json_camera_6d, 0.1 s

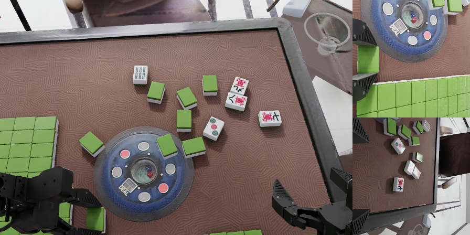R 242 111 660, -18 -41 89, 98 -18 11, 108. L -172 214 705, 50 38 78, 9 87 -48, 49. Camera 752, 0 -49 -87
{"right": {"position": [0.242, 0.111, 0.660], "rotation": [-0.114, -0.894, -0.433, 0.977, -0.180, 0.114], "gripper": 0.108}, "left": {"position": [-0.172, 0.214, 0.705], "rotation": [0.861, -0.312, -0.402, 0.090, 0.871, -0.483], "gripper": 0.049}}

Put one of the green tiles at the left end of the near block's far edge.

{"right": {"position": [0.242, 0.111, 0.660], "rotation": [-0.114, -0.894, -0.433, 0.977, -0.180, 0.114], "gripper": 0.108}, "left": {"position": [-0.171, 0.216, 0.710], "rotation": [0.860, -0.312, -0.403, 0.090, 0.871, -0.483], "gripper": 0.062}}
